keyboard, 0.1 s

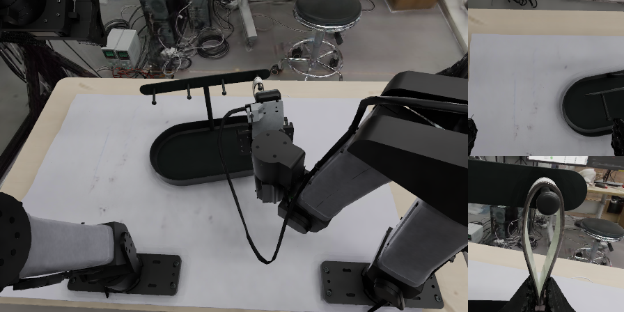R 40 431 379, -8 6 100, 99 -9 8, 10. L -248 252 364, 1 87 49, 100 1 -4, 94. Camera 561, -2 85 53, 100 3 0

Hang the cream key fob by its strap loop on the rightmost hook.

R> z30
